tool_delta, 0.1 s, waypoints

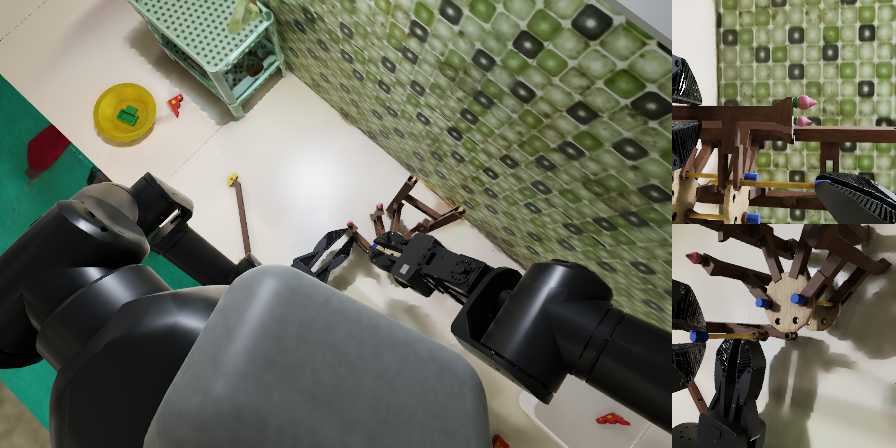R 75 667 62, -42 86 28, -56 0 -83, 9. L 27 778 97, 70 0 71, 71 1 -70, 12. Camera 851, 0 99 15, 100 0 0

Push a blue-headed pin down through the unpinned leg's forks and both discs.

R486499475500500500491 L500500500500500500488
